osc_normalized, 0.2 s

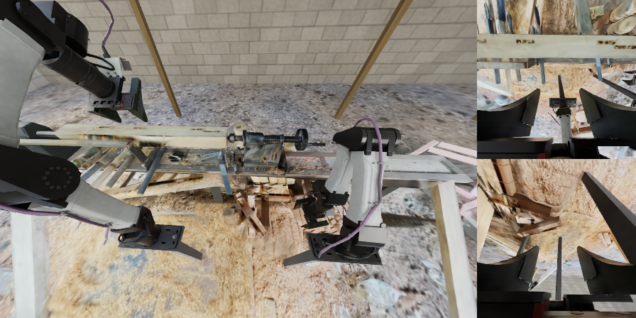R 161 -288 -179, 4 8 -100, -97 -22 -5, 85. L 279 378 323, 50 0 -86, 2 -100 2, 87. Camera -91 1 564, 65 5 -76, 6 -100 -2

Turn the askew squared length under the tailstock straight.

[-0.007, 0.164, -0.007, 0.009, -0.010, 0.155, -0.95, 0.000, 0.000, 0.000, 0.000, 0.000, 0.000, -1.00]
